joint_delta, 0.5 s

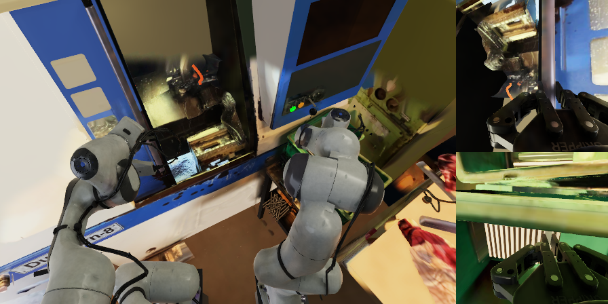R joints -12 14 -16 -127 3 151 -61, 531 -489 149, 16 -13 -98, -51 84 -19, 11. L joints -5 -52 13 -155 -4 151 7, 453 254 483, 75 -12 -66, 4 99 -14, 24. Camera -101 -21 1164, 55 -1 -83, -7 -100 -3

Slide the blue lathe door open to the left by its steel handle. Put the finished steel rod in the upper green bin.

R499500500498499500500516 L532491489497517488490538
